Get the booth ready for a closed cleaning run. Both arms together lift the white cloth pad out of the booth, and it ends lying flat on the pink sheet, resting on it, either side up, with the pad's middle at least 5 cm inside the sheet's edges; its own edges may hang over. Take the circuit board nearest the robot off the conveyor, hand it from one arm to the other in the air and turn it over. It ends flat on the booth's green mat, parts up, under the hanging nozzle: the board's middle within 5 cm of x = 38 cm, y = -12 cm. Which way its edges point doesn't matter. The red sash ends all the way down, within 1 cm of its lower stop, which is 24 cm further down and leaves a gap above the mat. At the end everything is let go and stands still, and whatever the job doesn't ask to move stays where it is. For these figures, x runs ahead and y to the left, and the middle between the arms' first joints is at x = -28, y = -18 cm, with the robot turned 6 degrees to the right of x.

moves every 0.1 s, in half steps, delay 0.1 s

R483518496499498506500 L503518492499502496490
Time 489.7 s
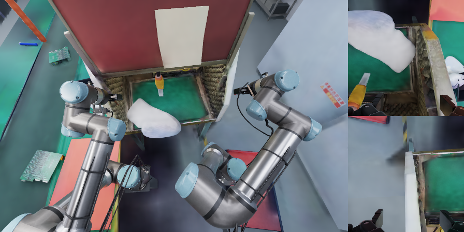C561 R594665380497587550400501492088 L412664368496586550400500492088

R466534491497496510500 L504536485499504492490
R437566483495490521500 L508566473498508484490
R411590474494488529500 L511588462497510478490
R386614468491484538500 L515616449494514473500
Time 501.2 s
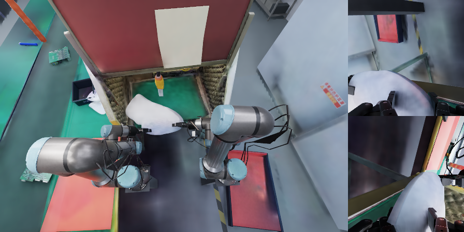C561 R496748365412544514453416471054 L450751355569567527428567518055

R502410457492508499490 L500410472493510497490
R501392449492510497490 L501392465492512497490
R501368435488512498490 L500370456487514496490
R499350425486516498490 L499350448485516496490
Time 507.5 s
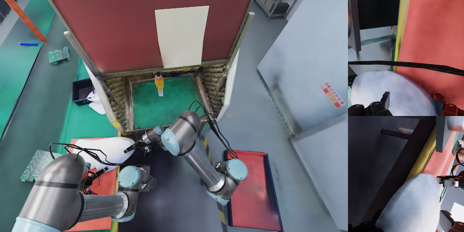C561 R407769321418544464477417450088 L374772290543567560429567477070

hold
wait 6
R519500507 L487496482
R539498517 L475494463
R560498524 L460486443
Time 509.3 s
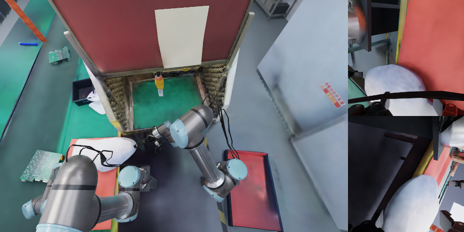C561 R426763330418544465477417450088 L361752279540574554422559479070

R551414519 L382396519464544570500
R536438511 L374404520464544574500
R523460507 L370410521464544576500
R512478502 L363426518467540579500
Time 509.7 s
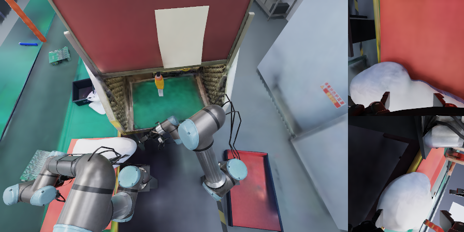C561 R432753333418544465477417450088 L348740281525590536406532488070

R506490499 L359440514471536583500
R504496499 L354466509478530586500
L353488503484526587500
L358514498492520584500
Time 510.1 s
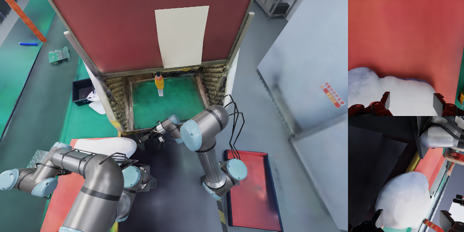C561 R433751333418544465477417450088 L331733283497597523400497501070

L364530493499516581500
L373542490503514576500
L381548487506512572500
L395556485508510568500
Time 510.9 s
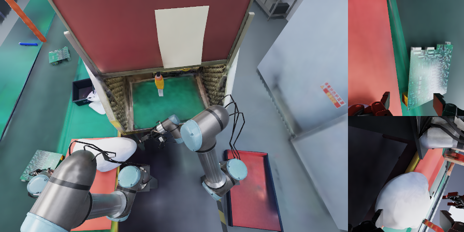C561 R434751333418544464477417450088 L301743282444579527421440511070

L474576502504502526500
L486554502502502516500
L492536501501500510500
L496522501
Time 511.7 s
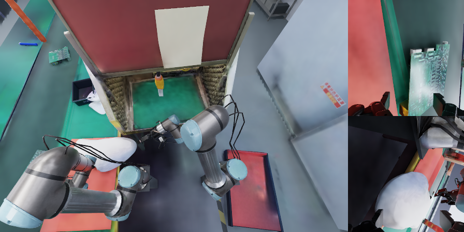C561 R434751333418544464477417450088 L297754282434570529430429510070

hold
hold
hold
hold
L486516500500502500475
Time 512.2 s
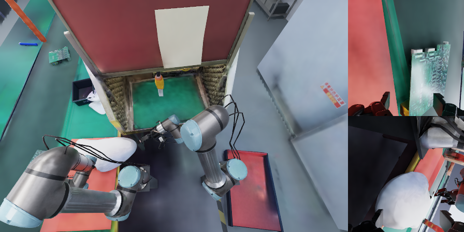C561 R434751333418544464477417450088 L297754282434570529430430510070

L472530502500502500475
L456548504500502500475
L442560506
L437556509500502502486
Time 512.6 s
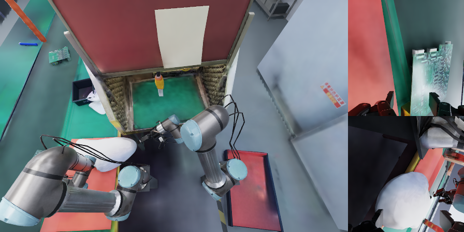C561 R434751333418544464477417450088 L294757283435570530430430511052

L433546512
L433534514
L436524515
L439520515
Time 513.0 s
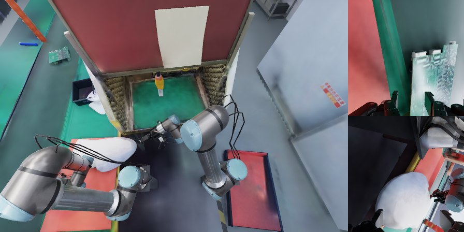C561 R434751333418544464477417450088 L287763284435570530430429511045

L443518514
L459514512
L473510508
L484506504
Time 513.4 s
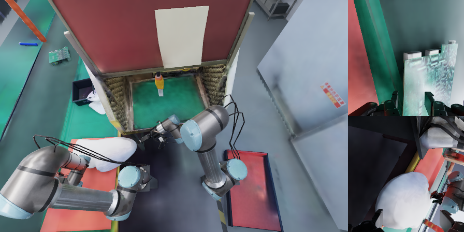C561 R434751333418544464477417450088 L280765286435569530430429511045

L490502503
L494500501
hold
hold
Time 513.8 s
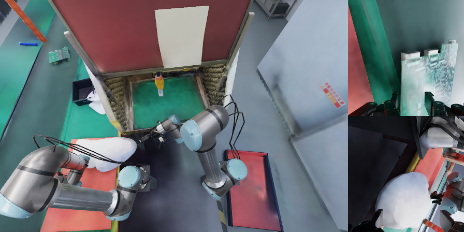C561 R434751333418544464477417450088 L279766286435569530430429511045

hold
hold
L502500500500500500460
L502500500500500500460
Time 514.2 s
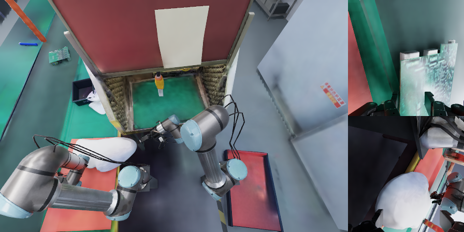C561 R434751333418544464477417450088 L279766286435569530430429511045

L502500500500500500460
hold
L502500500500500500466
L502502500500500498473
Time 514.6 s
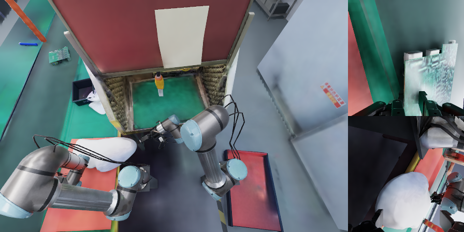C561 R434751333418544464477417450088 L279766286434569530430429511027

L502502500500500498473
L502502500500500498473
hold
hold
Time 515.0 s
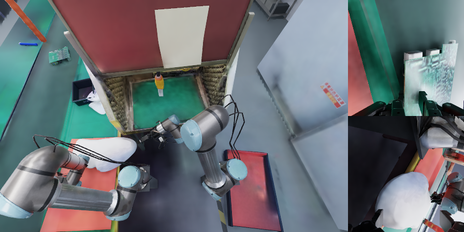C561 R434751333418544464477417450088 L279766286435569530430429511027

hold
hold
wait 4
R500500500500500500468 L488480502499502508490
R500500500500500500468 L478460503499504518490
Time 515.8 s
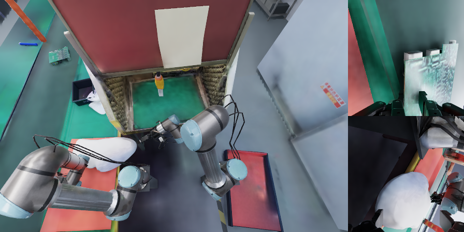C561 R434751333418544464477417450088 L279766286435570530430429511027

R500500500500500500468 L462436505498508529490
L451414509497510537490
R500500500500500500481 L435400511498512543476
R500500500500500500495 L425392513499512547480
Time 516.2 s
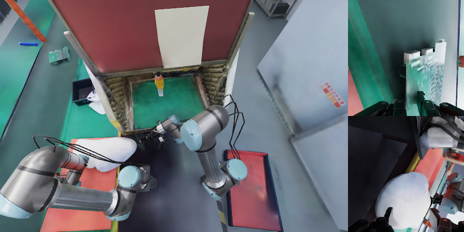C561 R434751333418544464477417450058 L276760287429564531437423514019

L431370512500510540483
L443352510499508535486
R493486495496504501500 L475332512496504517490
R487474492494506499500 L504312512494498501493
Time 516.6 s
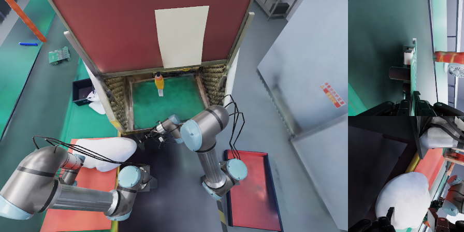C561 R434751333418544464477417450056 L268746288422552534451414517006

R476454485490510497500 L541320518491492481500
R469440482486514498500 L570330524487488467500
R458420478481518497500 L593348527486484458500
R450404475479520497500 L605362529485482452497
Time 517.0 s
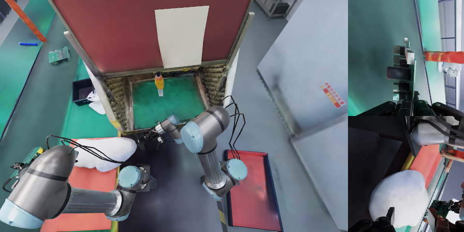C561 R431747332417543466475415454056 L271725290424557531446418519004

R443388470475524495500 L611372530485480450497
R437378467473526496500 L613376530484480448497
R434372465473526494500 L618382532486478445497
R434370463471528494500 L622384533486478443497
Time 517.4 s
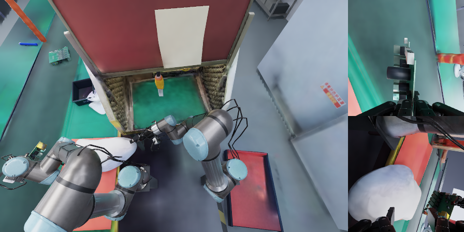C561 R425734328414542469469411465056 L283710294436574521428433518004

R432368463471528494500 L628388534487476439497
R432368463471528496500 L634390535489476437497
R432366463471528496500 L643392538488474433497
R432366463471528496500 L651392541490474429497
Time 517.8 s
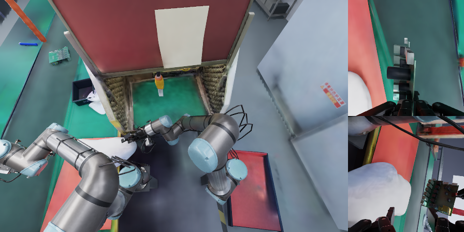C561 R417719324412541474464409480056 L298698298456589511412455514004

R426372462469528496500 L664396545491472423497
R420378463469528494500 L673400550494470416497
R408414465473526496500 L679412553497468411497
R396448466475522495500 L684426554499468409497
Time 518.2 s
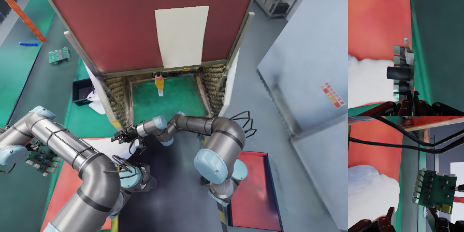C561 R408704319410539480461408495056 L318686304486599504401486504004

R397484472481518497500 L675440554502468413497
R402512478485514496500 L665450551502470417497
R419522483490510497500 L638460545502474431497
R434526487492508499500 L611468539504478443497
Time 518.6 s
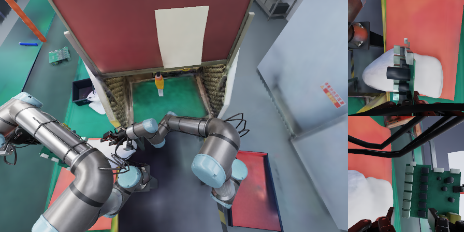C561 R396699316409539484459409506056 L339679310523597505403523491004

R454520492496504499500 L573478528503484463497
R471514496 L543484518503490477497
R484508498 L522490511502494488497
R490506499 L509494507
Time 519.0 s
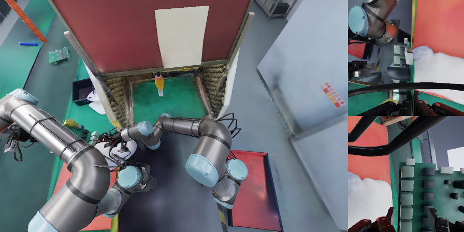C561 R390701315409539485459409509056 L350676313540591508410541485004

R494504501 L503496504
R498504500 L498498502
L496498503
L496498503
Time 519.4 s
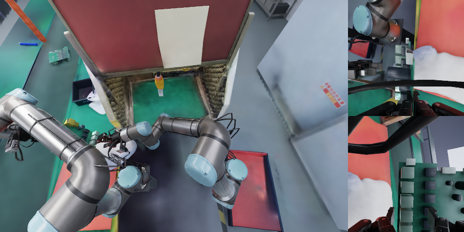C561 R389702314409539485459409509056 L351676314542590509411543484004

hold
hold
hold
hold
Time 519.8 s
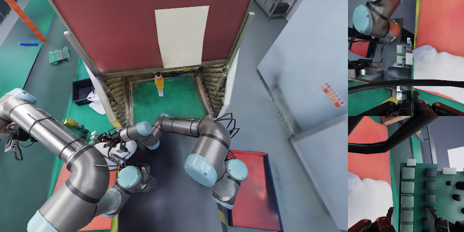C561 R389702314409540485459409510056 L351676314542590509411543484004

hold
hold
hold
hold
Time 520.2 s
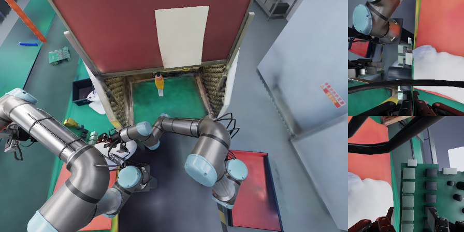C561 R389702314409540485459409510056 L351676314542590509411543484004

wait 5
R479510497
R460522492498500500500
R436536487
R417548484
R417546482
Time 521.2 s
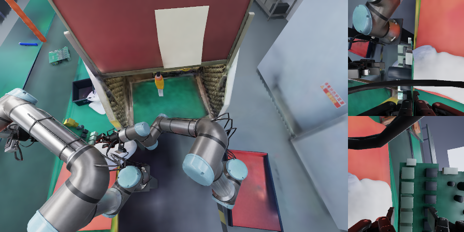C561 R385704314409539485459409510056 L351676314542590509411543484004

R419544483
R427538486
R436534487
R452526491
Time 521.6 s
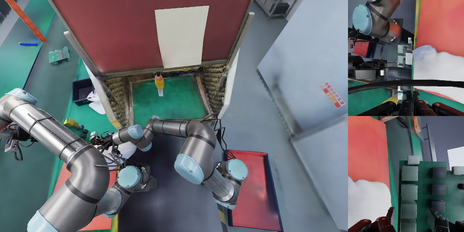C561 R376708312409539484459409510056 L351676314542590509411543484004

R469518492
R481512497
R492508497
R496508499
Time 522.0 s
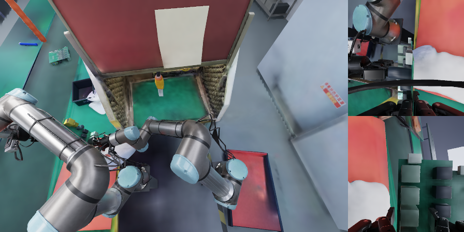C561 R371710311409539484459409510056 L351676314542590509411543484004

R498506498
R498506498
R500504500
hold
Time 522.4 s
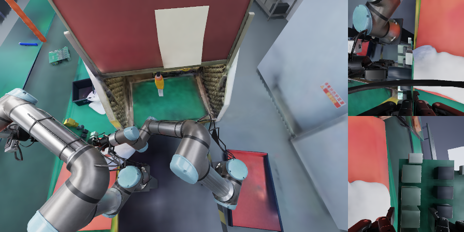C561 R371711311409539484459409510056 L351676314542590509411543484004

hold
hold
R500500500498502500460
R500500500498502500460
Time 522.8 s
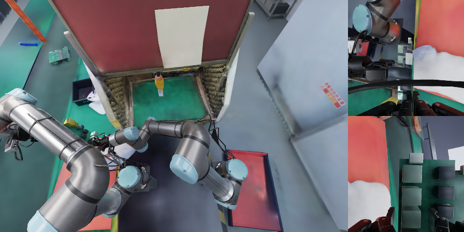C561 R371711311409539484459409510056 L351676314542590509411543484004

R500500500500502500460
hold
R500500498500500500460
R500498498500500500471
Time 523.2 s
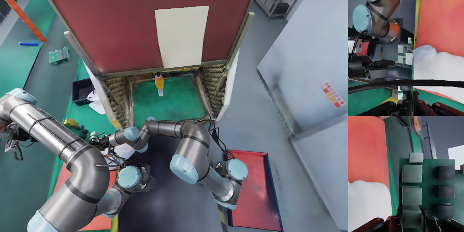C561 R371712311409539485459410511029 L351676314542590509411543484004

R500496498500498500473
R500496498500498500473
R500496500500498500473
hold
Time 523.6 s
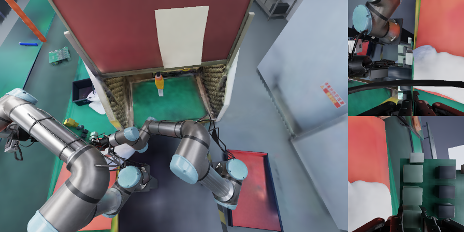C561 R371712311409540485459410511028 L351676314542590509411543484004

hold
hold
hold
hold
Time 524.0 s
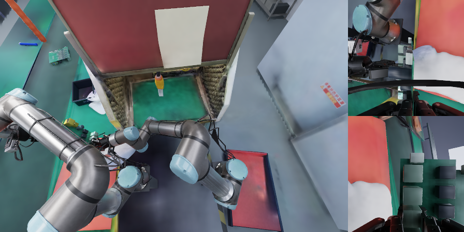C561 R371712311410540484458410511028 L351676314542590509411543484004

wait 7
L500502498498502500540
L500502498498502500540
L500502498498502500540
L500502498498500500540
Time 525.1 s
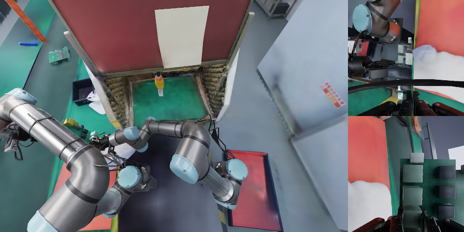C561 R371711311409539485459409511028 L351676314542590509411543484009

R500510498 L500502500500500500531
R500514498 L500502500500500500516
R500514498
R500512498
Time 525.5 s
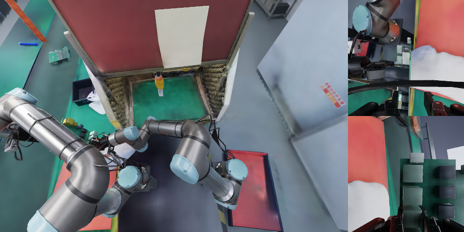C561 R371710311409539485459409511028 L351676314542590509411543484044

R500510500
R500506500
hold
hold
